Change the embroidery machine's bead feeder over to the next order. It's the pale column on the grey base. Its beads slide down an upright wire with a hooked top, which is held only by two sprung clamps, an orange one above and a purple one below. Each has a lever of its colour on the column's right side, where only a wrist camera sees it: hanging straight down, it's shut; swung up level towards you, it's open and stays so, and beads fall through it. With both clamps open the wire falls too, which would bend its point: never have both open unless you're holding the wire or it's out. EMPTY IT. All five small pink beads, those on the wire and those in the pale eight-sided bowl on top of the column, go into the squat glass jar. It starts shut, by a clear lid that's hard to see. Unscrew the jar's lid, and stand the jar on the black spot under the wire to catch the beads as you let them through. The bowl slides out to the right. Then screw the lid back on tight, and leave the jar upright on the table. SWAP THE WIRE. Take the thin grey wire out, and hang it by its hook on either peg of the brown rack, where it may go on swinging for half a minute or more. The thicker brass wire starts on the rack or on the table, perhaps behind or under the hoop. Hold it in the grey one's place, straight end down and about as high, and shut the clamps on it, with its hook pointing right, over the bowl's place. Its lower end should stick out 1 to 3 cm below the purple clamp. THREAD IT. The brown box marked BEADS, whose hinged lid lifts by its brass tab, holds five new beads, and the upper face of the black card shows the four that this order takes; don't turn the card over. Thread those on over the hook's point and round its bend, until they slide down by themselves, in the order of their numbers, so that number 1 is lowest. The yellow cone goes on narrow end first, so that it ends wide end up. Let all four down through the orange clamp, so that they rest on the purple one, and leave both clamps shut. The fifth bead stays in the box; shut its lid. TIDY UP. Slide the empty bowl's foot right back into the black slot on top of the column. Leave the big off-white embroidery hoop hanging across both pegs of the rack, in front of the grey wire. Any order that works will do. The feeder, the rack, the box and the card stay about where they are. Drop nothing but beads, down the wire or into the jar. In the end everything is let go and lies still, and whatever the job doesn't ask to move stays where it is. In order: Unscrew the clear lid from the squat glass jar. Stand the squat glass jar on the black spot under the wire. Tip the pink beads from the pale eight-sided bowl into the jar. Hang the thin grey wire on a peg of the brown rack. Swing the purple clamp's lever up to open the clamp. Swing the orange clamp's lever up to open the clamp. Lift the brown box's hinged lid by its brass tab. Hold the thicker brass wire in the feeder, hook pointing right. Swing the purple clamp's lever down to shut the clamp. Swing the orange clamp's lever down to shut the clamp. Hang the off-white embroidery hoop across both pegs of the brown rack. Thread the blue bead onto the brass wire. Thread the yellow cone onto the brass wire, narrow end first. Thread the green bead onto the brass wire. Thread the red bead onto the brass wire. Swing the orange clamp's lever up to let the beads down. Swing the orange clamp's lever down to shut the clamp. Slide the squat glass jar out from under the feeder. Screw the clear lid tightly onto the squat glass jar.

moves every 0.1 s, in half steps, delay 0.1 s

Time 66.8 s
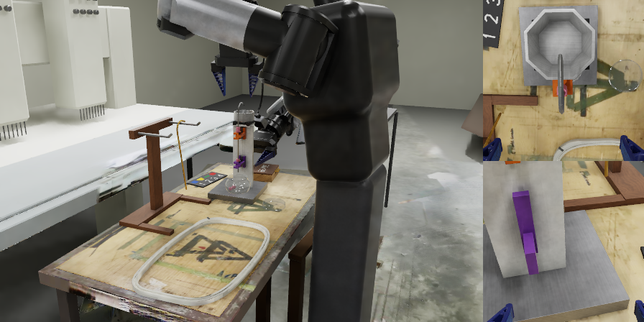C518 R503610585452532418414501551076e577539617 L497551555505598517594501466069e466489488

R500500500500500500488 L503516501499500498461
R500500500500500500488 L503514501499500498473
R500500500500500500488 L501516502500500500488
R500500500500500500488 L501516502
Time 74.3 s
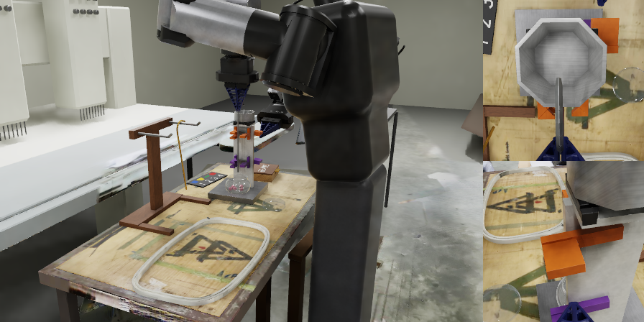C518 R514584573452531418414500551000e597514622 L497561556505598517594501466003e465494490

R503500507
hold
hold
hold
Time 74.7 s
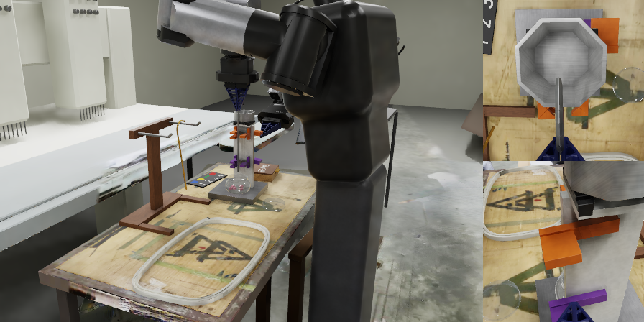C518 R515584574452531418414500551000e598514622 L497561556505598517594501466003e465494490

R502506499505500502524 L499500494
R503512501510500502524 L498500490
R503520503517500503516 L494500481
R503526503524498505500 L491498475
R504524500519498504500 L492498477
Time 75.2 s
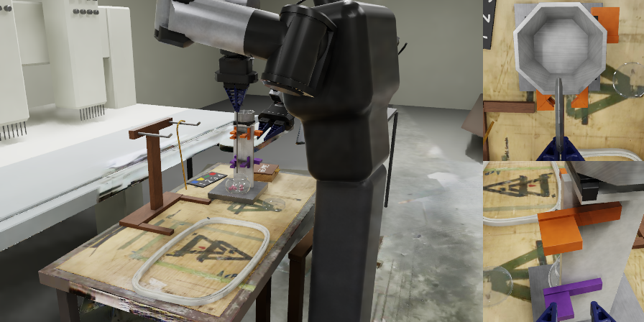C518 R515587575451538422414494551023e599512622 L496561553505598517594501466003e464494487

R504518498515500504500 L490500478
R506518499512500503500 L489500474
R506516499512498501500 L489500474
R506518499512500501500 L489498474
